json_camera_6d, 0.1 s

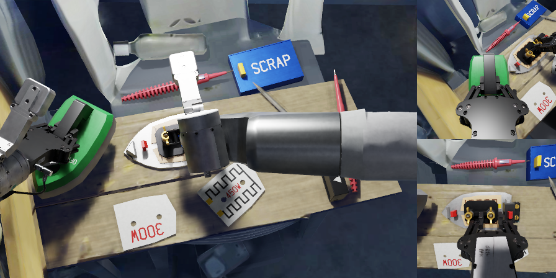R -31 -17 1059, -10 -9 99, 97 -22 8, 30. L -243 -11 986, 33 -36 87, 89 44 -15, 22. Camera 1119, 0 -33 -95
{"right": {"position": [-0.031, -0.017, 1.059], "rotation": [-0.210, -0.971, -0.114, 0.973, -0.219, 0.077], "gripper": 0.030}, "left": {"position": [-0.243, -0.011, 0.986], "rotation": [0.327, -0.825, -0.460, 0.886, 0.437, -0.154], "gripper": 0.022}}

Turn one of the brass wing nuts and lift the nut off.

{"right": {"position": [-0.031, -0.018, 1.066], "rotation": [-0.209, -0.972, -0.111, 0.973, -0.218, 0.077], "gripper": 0.030}, "left": {"position": [-0.243, -0.011, 0.986], "rotation": [0.327, -0.825, -0.461, 0.886, 0.437, -0.154], "gripper": 0.000}}
